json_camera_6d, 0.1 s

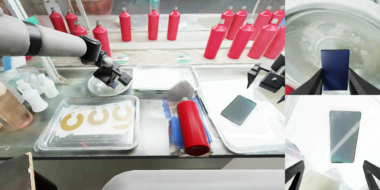R 407 -9 471, 0 72 70, -65 -53 55, 89. L -151 -63 652, -7 46 88, -50 75 -43, 35. Base. Camera 467, -1 -71 -70
{"right": {"position": [0.407, -0.009, 0.471], "rotation": [-0.763, 0.453, -0.460, -0.646, -0.530, 0.549], "gripper": 0.089}, "left": {"position": [-0.151, -0.063, 0.652], "rotation": [0.866, 0.470, -0.174, -0.496, 0.752, -0.434], "gripper": 0.035}, "base": [0.000, 0.000, 0.000]}

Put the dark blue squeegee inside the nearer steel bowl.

{"right": {"position": [0.407, -0.009, 0.471], "rotation": [-0.764, 0.454, -0.460, -0.646, -0.531, 0.549], "gripper": 0.090}, "left": {"position": [-0.150, -0.062, 0.655], "rotation": [0.866, 0.470, -0.174, -0.496, 0.752, -0.434], "gripper": 0.000}, "base": [0.000, 0.000, 0.000]}
